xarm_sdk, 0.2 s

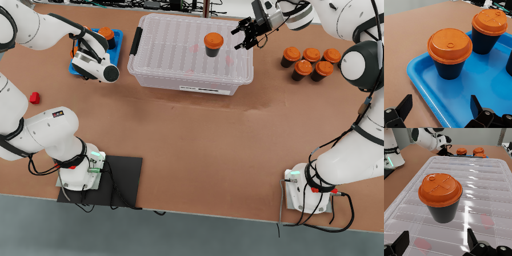R 571 -134 248, -16 80 -58, 98 19 0, 89. L 475 601 68, 48 64 -61, 79 -61 -1, 89. Camera -202 -2 1038, 37 2 -93, 9 -100 1
right.set_servo_cartesian([570.8, -133.5, 247.8, -179.6, -54.6, 100.8])
right.set_gripper_position(843)
left.set_servo_cartesian([475.5, 600.7, 67.9, -178.8, -52.7, 51.4])
left.set_gripper_position(845)

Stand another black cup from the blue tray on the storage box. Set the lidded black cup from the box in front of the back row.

right.set_gripper_position(847)
left.set_servo_cartesian([492.2, 606.5, 75.0, -180.1, -54.9, 52.5])
left.set_gripper_position(850)
